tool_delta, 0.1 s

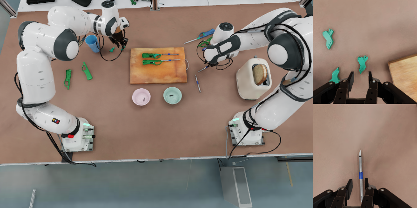R 344 1053 661, 0 100 0, 50 -1 -86, 30. L -271 1052 814, 0 100 0, 96 0 -28, 34. Camera 1098, -1 94 33, 100 1 0

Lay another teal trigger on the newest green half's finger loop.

R500500500500500500501 L504500508500500501501
